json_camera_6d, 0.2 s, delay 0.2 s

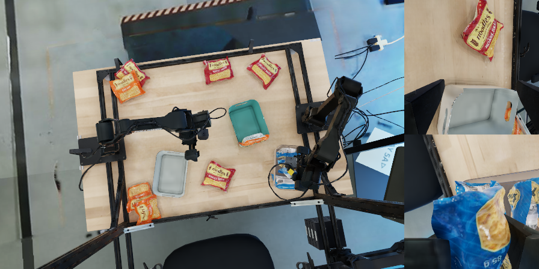R 370 159 1266, -21 39 90, 18 -89 43, 33. L -30 71 1297, 25 63 73, 7 75 -66, 79. Camera 1448, 0 -15 -99
{"right": {"position": [0.370, 0.159, 1.266], "rotation": [-0.961, -0.250, -0.116, 0.180, -0.887, 0.426], "gripper": 0.033}, "left": {"position": [-0.030, 0.071, 1.297], "rotation": [0.966, -0.214, -0.145, 0.065, 0.746, -0.663], "gripper": 0.079}}

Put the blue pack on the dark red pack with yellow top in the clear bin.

{"right": {"position": [0.368, 0.163, 1.285], "rotation": [-0.965, -0.234, -0.119, 0.163, -0.889, 0.427], "gripper": 0.000}, "left": {"position": [-0.030, 0.071, 1.297], "rotation": [0.966, -0.214, -0.145, 0.065, 0.746, -0.663], "gripper": 0.080}}
